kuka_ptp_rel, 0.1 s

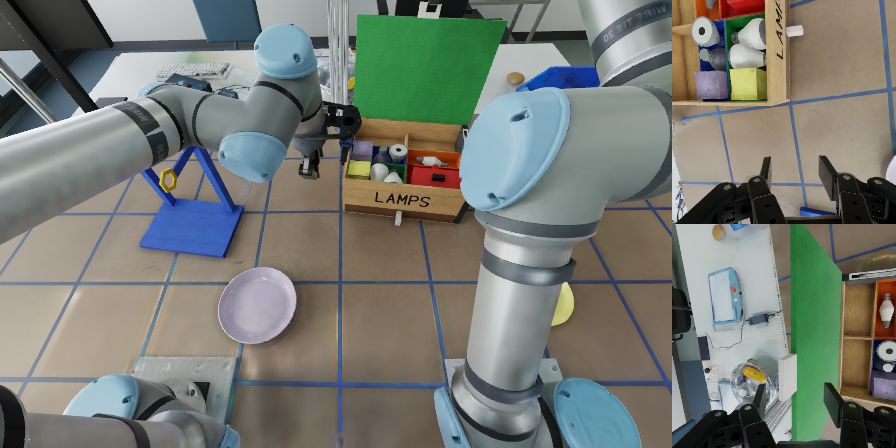R joints 93 -56 34 -94 -95 -259, 804 -208 473, 42 -5 -91, -90 13 -42, 60. L joints -112 -91 -106 -55 95 -284, 482 56 271, 30 -4 -95, -94 14 -30, 49. Camera 1 -5 750, 55 3 -83, 1 -100 -2

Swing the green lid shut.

R: GRIP(59.5)
L: PTP_REL {A1 1.44, A2 0.25, A3 3.40, A4 -5.49, A5 -0.63, A6 1.53}
L: GRIP(61.5)
